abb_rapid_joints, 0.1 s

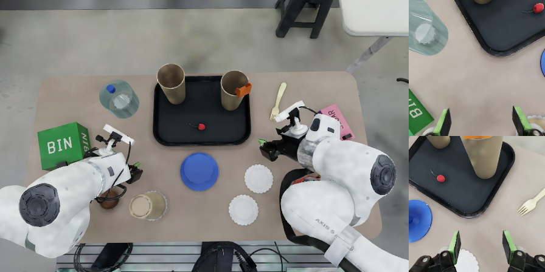R joints 38 -15 -16 -150 25 167 -32, 498 -208 142, 42 36 -83, 54 -84 -9, 65. L joints -15 -24 -9 -156 2 155 2, 436 227 134, 38 -9 -92, -44 -89 -9, 87. Camera 314 -17 875, 25 1 -97, -1 -100 -1
T_ROB_R: MoveAbsJ [38.2,-15.0,-16.4,-150.3,25.2,166.6,-31.5], vmax, fine, tool0;
T_ROB_R: g_MoveTo 65.4;
T_ROB_L: MoveAbsJ [-14.9,-24.2,-9.1,-155.8,2.2,155.1,2.2], vmax, fine, tool0;
T_ROB_L: g_MoveTo 87.0;

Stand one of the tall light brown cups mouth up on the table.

T_ROB_R: MoveAbsJ [49.5,-13.4,-29.3,-143.7,47.5,158.2,-44.9], vmax, fine, tool0;
T_ROB_R: g_MoveTo 35.8;
T_ROB_L: MoveAbsJ [-15.5,-27.9,-12.9,-152.3,-0.4,141.3,-6.1], vmax, fine, tool0;
